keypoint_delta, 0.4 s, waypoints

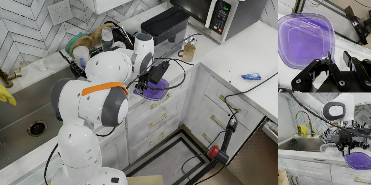R 26 969 781, 1 100 -4, -49 -2 -87, 36. Camera 1026, 0 78 62, 100 0 0

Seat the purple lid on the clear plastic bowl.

R501547496495499504499501512
